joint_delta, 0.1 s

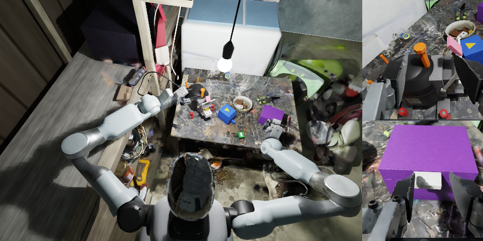R joints 90 19 -145 110 117 11 39, 578 -508 91, 81 -33 -48, -37 -93 0, 38. L joints 127 44 -105 -98 -86 20 7, 635 -16 283, 59 -69 -41, -80 -52 -28, 50. Camera -97 19 1188, 52 2 -85, 3 -100 -1

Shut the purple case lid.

R445519533533498566567514
